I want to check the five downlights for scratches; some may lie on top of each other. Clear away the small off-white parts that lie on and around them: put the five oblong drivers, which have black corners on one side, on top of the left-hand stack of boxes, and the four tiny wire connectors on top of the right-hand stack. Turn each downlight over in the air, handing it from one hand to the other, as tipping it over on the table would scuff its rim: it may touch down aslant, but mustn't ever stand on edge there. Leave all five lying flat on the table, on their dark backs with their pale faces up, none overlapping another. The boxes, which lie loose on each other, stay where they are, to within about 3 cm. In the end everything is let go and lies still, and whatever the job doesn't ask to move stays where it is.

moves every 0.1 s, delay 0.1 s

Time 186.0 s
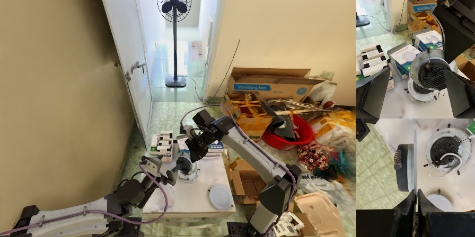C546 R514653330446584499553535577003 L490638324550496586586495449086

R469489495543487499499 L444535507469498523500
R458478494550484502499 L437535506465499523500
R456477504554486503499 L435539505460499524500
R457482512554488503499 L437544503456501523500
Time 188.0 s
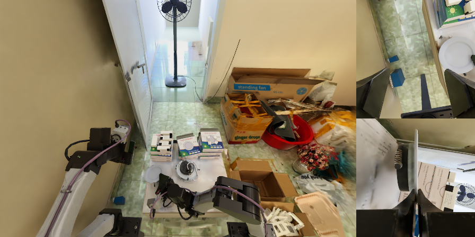C546 R473690329423530557479405521003 L436651338515574566596504473086

R503478508507501509499 L504502491495502498500
R504482507506502508499 L504502491495502498500
R504482507506502508499 L504502491495502498500
R504483507506502508499 L504502491495502498500
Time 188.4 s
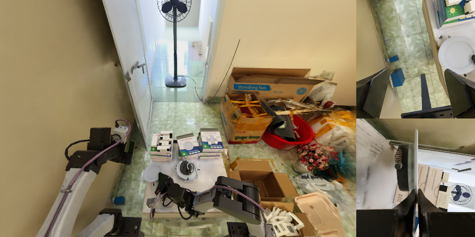C546 R472688329422527557481404519003 L436651338515574566596504473086

R504484507505502507499 L505502491495502498500
R504484507505502507499 L504501493495502499500
R505485507505502507499 L503501495496501499500
R504485507505502507499 L502501496497501499500
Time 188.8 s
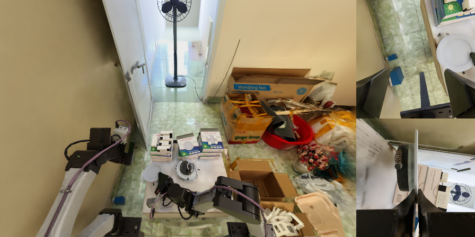C546 R472687329422526557481404519003 L436651337516575564596503472086

R504485507505502507499 L502502496497501499500
R504484507505502507499 L502502497497501499500
R504484507505502507499 L502501497
R505485507505502507499 L502501497
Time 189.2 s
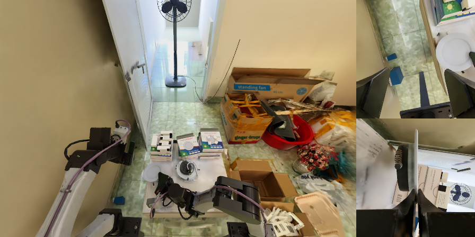C546 R472687329422526557481404519003 L437651336517575564596503472086

R505485507505502507499 L502501497
R505485507505502507499 L502501497
R504485507505502507499 L502501497
R504485507505502507499 L501501498
R504485506505502507499 L501501498
R503485505504502507499 L501501499
R503486505504502506499
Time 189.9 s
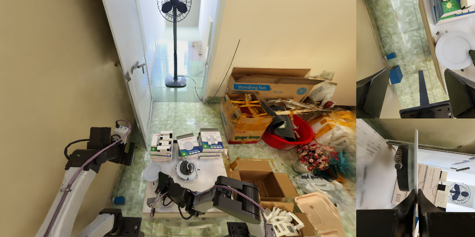C546 R472687329422525558482403518003 L437651336517576562596502471086

R503486505504502506499
R503486505504501506499
R503486505504501506499
R503486505504502506499
R502486505504502506499
R502486505504501506499
R503490505503501506499
R504493505503501505499
R505501506503502503499
R506507507502502502499
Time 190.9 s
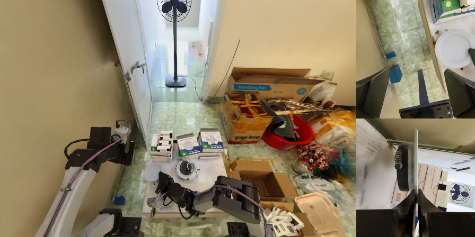C546 R473688330422526558481403518003 L437651336518577562596501471086

R507511508502501501499
R507510509502501501499
R506504508502501502499
R504499506503501503499
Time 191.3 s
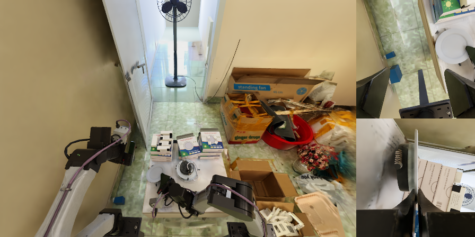C546 R474695331424531557476405520003 L437651336518577562596501471086

R504497505502501503499
R504497505502501503499
R504497505502501503540
R504497505502501503540
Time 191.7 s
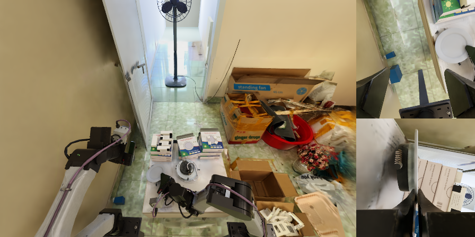C546 R474695331424531557476405519008 L437651336518577562596501471086

R504497504502501503533
R503496504502501503506
R503495503502501503500
R503495503502501503500
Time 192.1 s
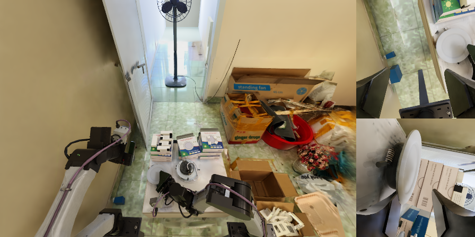C546 R475696331424531557476405519046 L437651336518577562596501471086

R503495503503501503500
R503495504502501503500
R508481499504501507500
R512467494505501510500
R520463487505502510500
R522454484506502512500
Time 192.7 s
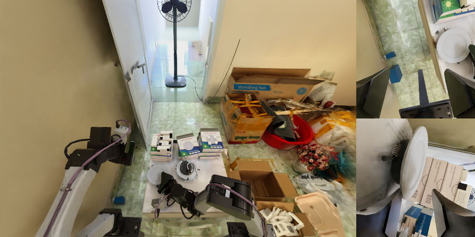C546 R478698330425533557474406520046 L437651336518577562596501471086

R520447484505502511500
R520448487504503507500
R515435498497508509505
R512429506490513511505
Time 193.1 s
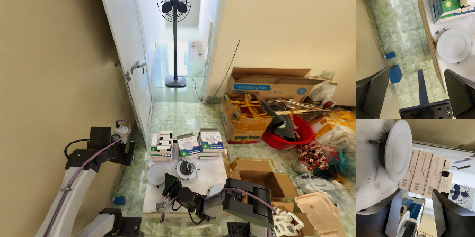C546 R483685325422527557479404517047 L437651336518577562596501471086

R517441513478520513512
R521456518469526514509
R529478517461528512514
R534491516457529510509
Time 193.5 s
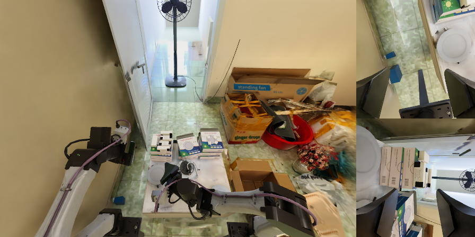C546 R483664327426527562497407536061 L437651336518577562596501471086

R538499515455529510514
R538500512455528511509
R538513511455528511510
R536525510454528510506
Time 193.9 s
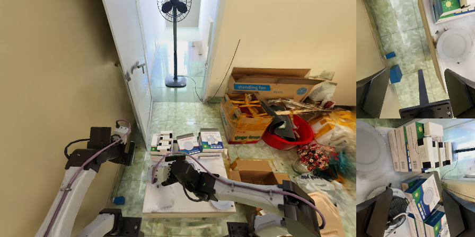C546 R491662335442548565519430568077 L437651336518577562596501471086

R533529508455528511508
R529532506455528511505
R526533501457526511500
R523529498460525512500
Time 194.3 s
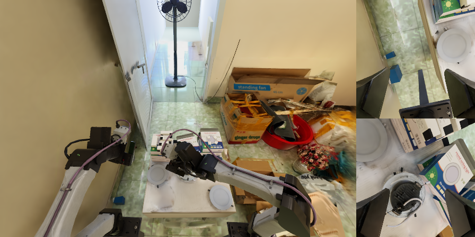C546 R502669342454569556546464581086 L437651336518577562596501471086

R517530495467520509500
R512531493472516506500
R505525492480510503500
R501517494487506501500
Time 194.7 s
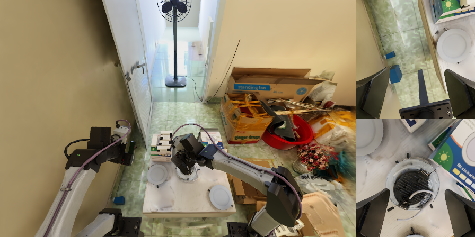C546 R508679342460582541563493577086 L437651336518577562596501471086

R499505497494504501500
R498498500497503502500
R499497501498503502500
R499497501499503501500
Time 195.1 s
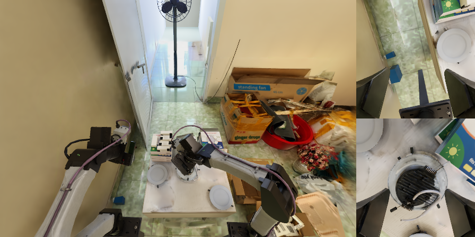C546 R508682340461585536565498576086 L437651336518577562596501471086

R500497501
R500497501
R500497502
R500497502
R500497502
R500498502
R500497502
R500497502
R500497502
R500498502
R500497502
R500498502
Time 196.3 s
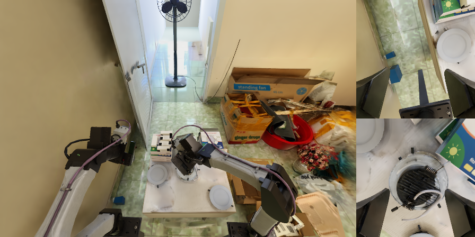C546 R508682340461585536566499575086 L437651336518577562596501471086

hold
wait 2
R501507501498501499500
R502514501496501497500
R503524500494501495500
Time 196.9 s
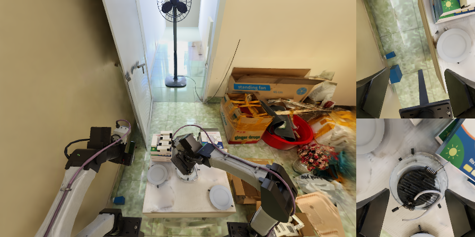C546 R508682340461585535566499575086 L437651336518577562596501471086

R504528499493501494500
R505524499494501495500
R504518499495501497500
R503510500497501498500
